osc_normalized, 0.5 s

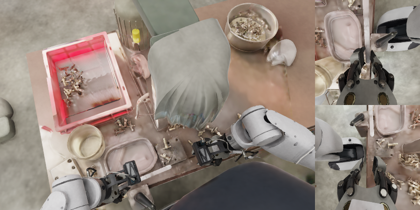R 253 -141 145, 4 68 -73, 98 -15 -9, 29. L 288 124 112, -5 -48 -88, -100 10 0, 13. Camera 203 42 937, 34 -17 -92, -45 -89 0

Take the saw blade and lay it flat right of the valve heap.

[0.037, 0.514, -0.014, -0.202, -0.078, -0.076, 0.53, -0.018, -0.032, 0.000, 0.006, 0.013, -0.098, 1.00]
